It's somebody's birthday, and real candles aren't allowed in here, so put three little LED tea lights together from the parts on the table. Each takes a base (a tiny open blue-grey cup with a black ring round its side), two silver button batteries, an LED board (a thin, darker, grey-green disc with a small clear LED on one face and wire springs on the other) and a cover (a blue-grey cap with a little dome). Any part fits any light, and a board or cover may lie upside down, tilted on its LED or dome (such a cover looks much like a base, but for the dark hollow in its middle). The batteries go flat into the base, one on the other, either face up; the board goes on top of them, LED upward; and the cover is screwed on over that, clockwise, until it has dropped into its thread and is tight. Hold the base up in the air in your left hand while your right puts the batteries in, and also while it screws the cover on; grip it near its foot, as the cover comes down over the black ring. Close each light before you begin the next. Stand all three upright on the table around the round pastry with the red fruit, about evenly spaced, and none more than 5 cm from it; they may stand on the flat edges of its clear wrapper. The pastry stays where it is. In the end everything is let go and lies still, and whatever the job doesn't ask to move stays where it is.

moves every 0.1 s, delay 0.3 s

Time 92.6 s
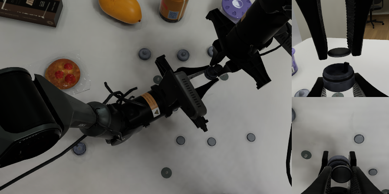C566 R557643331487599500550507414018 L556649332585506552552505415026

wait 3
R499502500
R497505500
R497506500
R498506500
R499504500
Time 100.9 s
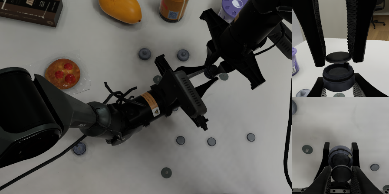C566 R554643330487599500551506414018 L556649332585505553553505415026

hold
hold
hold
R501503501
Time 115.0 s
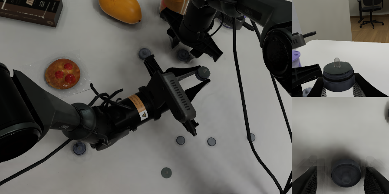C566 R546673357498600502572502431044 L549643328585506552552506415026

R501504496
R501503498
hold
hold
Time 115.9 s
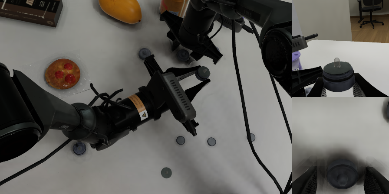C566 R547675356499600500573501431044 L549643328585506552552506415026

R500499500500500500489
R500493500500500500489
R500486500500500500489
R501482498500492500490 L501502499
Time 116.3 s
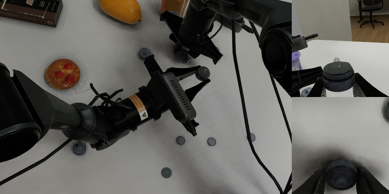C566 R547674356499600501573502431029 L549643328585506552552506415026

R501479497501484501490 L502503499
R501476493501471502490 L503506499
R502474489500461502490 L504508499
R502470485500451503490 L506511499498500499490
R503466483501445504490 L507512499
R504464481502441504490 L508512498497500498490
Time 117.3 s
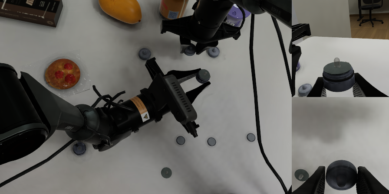C566 R547658350492600501599508515029 L551647328585507552552504415026

R504465475507438503490 L507510502499499499490
R504468474507439502490 L507507502502499501490
R504470474507439502490 L508506503504500502490
R504474474507439501490 L508504504505500503490
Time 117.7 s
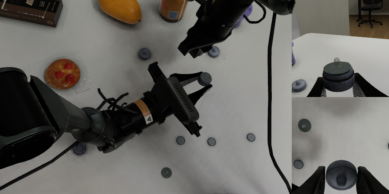C566 R549646342488599501558507581029 L553651329585507552552500415026

R505477475507439501490 L508503505504500503490
R504482478506445501490 L506500505503500501490
R504487480504451501490 L505498506
R502491485503463501490 L503499506500500499490
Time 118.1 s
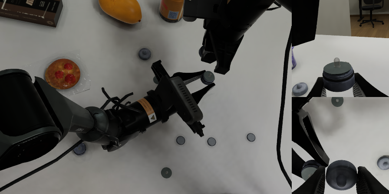C566 R550639336487599500501500600029 L554650330585507553552505415026

R502494488501472501490 L503500505499500498490
R504506492500484501490 L502501503
R506517495499493501490 L502502502
R506518498 L502503501
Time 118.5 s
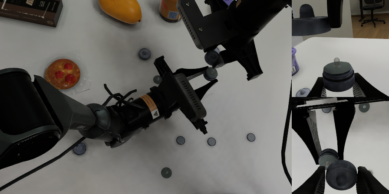C566 R551636331487599499455495589029 L555649332585505553553507415026

R504514502 L502503501
R501507502 L502503501
R499503501 L502503501
L501503500
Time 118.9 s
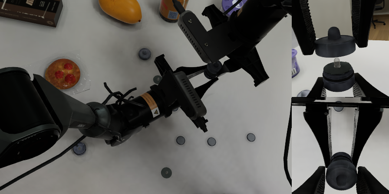C566 R553641329488599497449497586029 L555648332585505553553506415026

L501502500
hold
hold
hold
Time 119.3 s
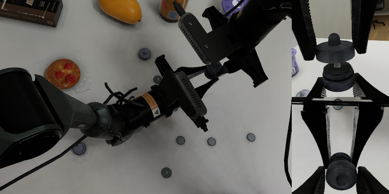C566 R553642330488599497449496586029 L556649332585505553553505415026

hold
hold
hold
hold
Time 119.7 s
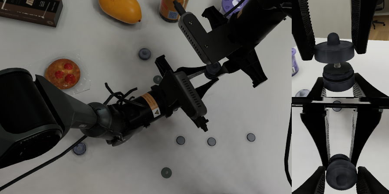C566 R553642330486599497450496586029 L556649332585505553553505415026

R503504501
R505508502
R505508502
R503506502
R501503501
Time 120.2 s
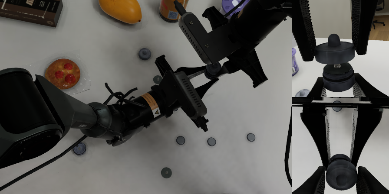C566 R554643330486599496450496586029 L556649332585505553553505415026

hold
hold
hold
hold
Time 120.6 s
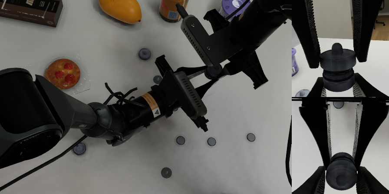C566 R555644330486599496450496586029 L556649332585505553553505415026

R499503501
R499505501
R498507500
R498507500
R499507500
R499506500
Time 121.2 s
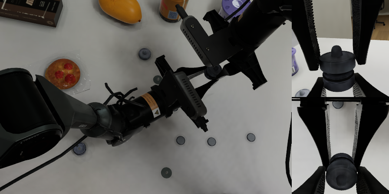C566 R554645330486599496450496587029 L556650332585505553553505415026

R499504500
R499502501
R499502500
hold
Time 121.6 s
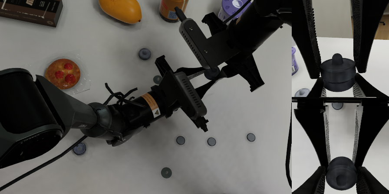C566 R554647330486599497450496587029 L556650332585506553553505415026

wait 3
L500498500
L500498500
L500498500
L500498500
L500498500
L500498500
R500500501497520501490 L500498500
R500500501494539501490 L500498500
R500500501492555501490 L500498500
R500500501491561500490 L500497500
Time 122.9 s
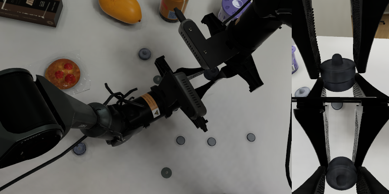C566 R554648330485599497458497591029 L556650332585506553553505415026

R500499501491562500490 L500497500
R501499502491562500490 L500497500
R501499502491562500490 L501497500
R501498502491562500490 L501497500
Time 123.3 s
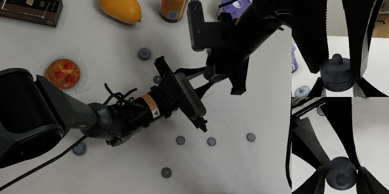C566 R554648330484599496522507597029 L555651332585506553553505415026

R501498502491562500490 L501497500
R501498502491562500490 L501497500
R502498502491562500490 L501497500
R502498502491563500490 L501497500
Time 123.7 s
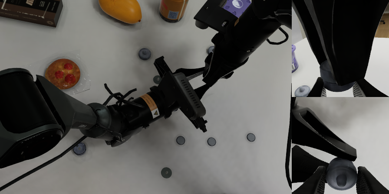C566 R554648331484599497573514566029 L555651332585506553553505415026

R502498503490570501490 L501497500
R502497503490573501490 L500497501
R501497503493554501490 L501497501
R501497503496533501490 L500497501
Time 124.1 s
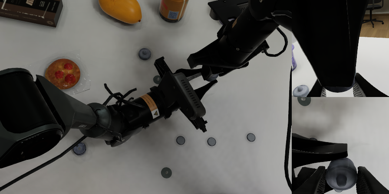C566 R554648330485599497599515505029 L556651332585507552552504415026

R501497503498519502490 L500497501
R501497503499512502490 L500498500
R501497503499510501490 L500498500
R501497503499510501490 L500498500
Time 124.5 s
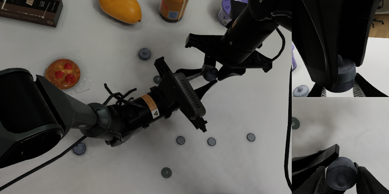C566 R554648330486599498596513476029 L556651332585506552552504415026

R501497503499509501490 L500498500
R501498503500507501490
R501498502500506501490
R501499502500504501490
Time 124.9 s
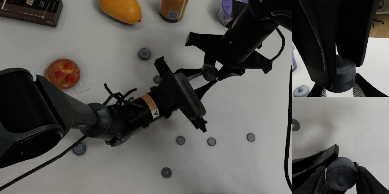C566 R554648331486599498595513472029 L556651332585506552552504415026

R501499502500503501490
R501499502
R501499502
R501499502
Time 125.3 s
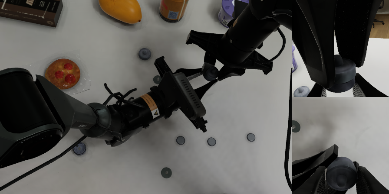C566 R554648331485599498594514469029 L556650332585506552552505415026

hold
hold
hold
hold
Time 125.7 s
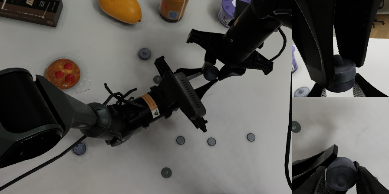C566 R554648331484599497593514467029 L556650332585506553552505415026

R501498501 L501500500500501501514
R501496501 L500501500500501501514
R500496501501497499490 L500501499499501501510
R498497496501490499490 L499508500
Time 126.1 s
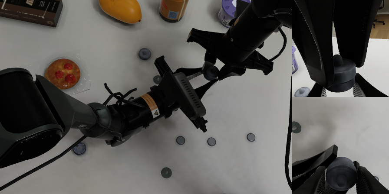C566 R555648331484599498592514464029 L556650332585505553553505415028

R497493494501488499490 L494509497498500502512
R498489494501488499490 L489508494498500502512
R498490493500487499490 L472506496500502510507
R497493492500487498490 L457507500501504519500
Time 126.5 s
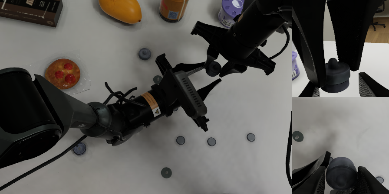C566 R556646333483599500589515456029 L555647332585503553553506415046

R497496490499486498490 L436505510503504527500
R497497489499486498490 L420505519503502532500
R496496489499486498490 L412503525504497532500
R496496489499486499490 L410501526506494531500
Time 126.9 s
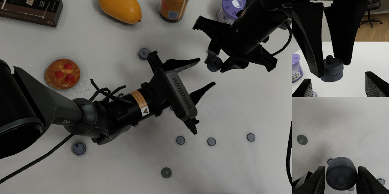C566 R556645334483599502588516456029 L543641332586512549547518414050

R493499493500476498490 L411498527503489526500
R489502498502466497490 L411496529500485521500
R480506503502455496490 L412494530491478509500
R474511504502448496490 L412493531484472499500
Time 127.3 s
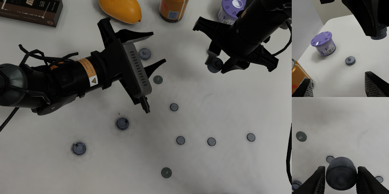C566 R555644333483599500591516462029 L519633340579527556545537419050

R467514502501446497490 L416493531475466483500
R464515500500447497490 L418493532470461470500
R460514499500450497490 L424494531472461462500
R457514498500452496490 L429496530475463459500
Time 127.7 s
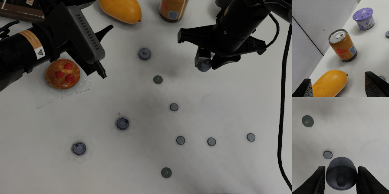C566 R547646334487599496599513510029 L492623351562530573566531431050

R451514497501455496490 L436498528486469470500
R447514496501457496490 L441497528496475480500
R440513495503460496490 L445495528507481499500
R435512495505462496490 L448493529513485513500
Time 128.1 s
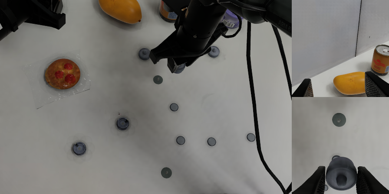C566 R530650334494599492579510561029 L467615362539523589592482465050

R426510496508464498490 L456499525513488521500
R419508496510464500490 L464505521510490522500
R414508496511464503490 L477512513504494515500
R411509496512463506490 L486517508499496508500
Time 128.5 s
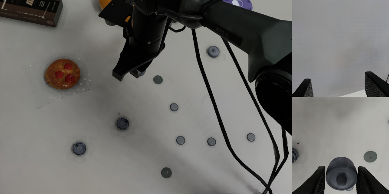C566 R511654334499600496554504584029 L454607370524509597597493476050

R412513497513462508490 L492520504495498503500
R412517498514460510490 L494521503494498501500
R427520499512465509490 L494521503494498501500
R441520501511470508490 L494521503494498501500
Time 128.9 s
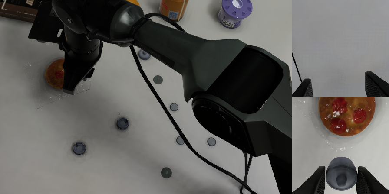C566 R482656332492599506519495598029 L450605372520503598598508480050

R463524502507481505490 L495517502494499501500
R477529504504489503490 L496512501496499500500
R486524503502494502490 L498508500497499500500
R489518502502495502490 L500505500
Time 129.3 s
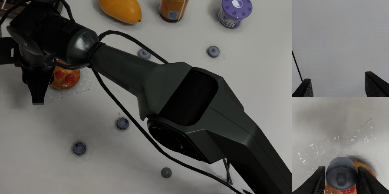C566 R462664332481597513489485598029 L449608373519506598598507481050

R491509501502496502490 L501503499
R491504501502496502490 L501502499
R492501500502496502490 L502501499
R494501500501496501490 L502501499
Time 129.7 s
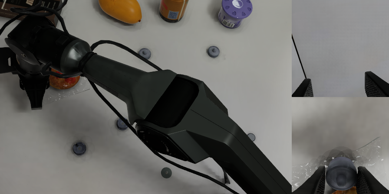C566 R460671333480597513487484598029 L448610373517508598598507482050

R495501499501496501490 L502501499
R495501499501496501490
R497502498501496500490
R497502498501497501490
